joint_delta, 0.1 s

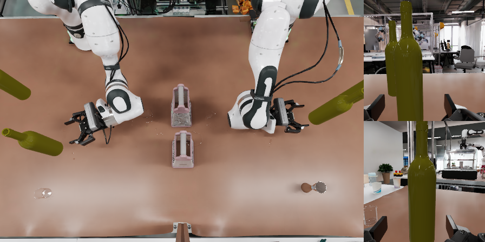R joints 55 46 -27 -111 -66 103 148, 588 -493 136, 36 -93 -5, -93 -36 1, 89. L joints -44 48 20 -106 54 87 -149, 510 571 137, -5 100 0, 100 5 -3, 89. Camera 832 8 1061, -31 0 -95, 1 100 0

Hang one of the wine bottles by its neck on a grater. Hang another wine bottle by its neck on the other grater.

R491513484500482501516500 L507486519473480504481500
